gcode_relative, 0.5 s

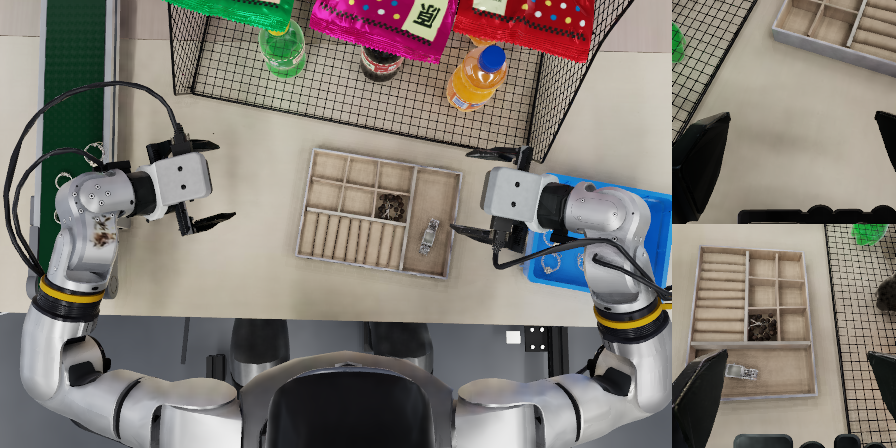R 246 -147 148, 24 68 -69, 97 -21 13, 82. L 266 158 105, 24 -67 -70, -97 -24 -10, 82. Camera 142 14 866, 9 -1 -100, 0 -100 0

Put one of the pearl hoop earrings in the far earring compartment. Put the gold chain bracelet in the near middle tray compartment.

T1 G91 G1 X-26.0 Y-109.1 Z-28.8 A-16.5 B8.7 C10.4 S81.8
T2 G91 G1 X-27.3 Y85.8 Z35.2 A15.3 B8.3 C-8.0 S81.8
